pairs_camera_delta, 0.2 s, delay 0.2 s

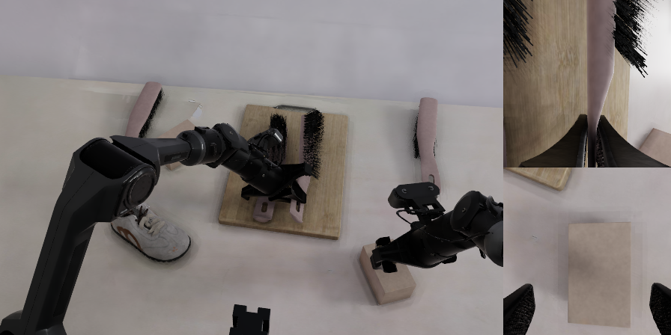R 250 152 896, -25 37 89, 95 -8 30, 83. L 93 58 1043, 70 44 56, 71 -31 -63, 5. Camera 885, 0 -64 -77

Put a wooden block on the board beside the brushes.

R: position x=+0 y=+0 z=+0 rotation rx=+0.0 ry=+0.0 rz=+0.1 grip=+1 | L: position x=-1 y=+2 z=+7 rotation rx=+0.9 ry=-0.7 rz=-0.4 grip=-5
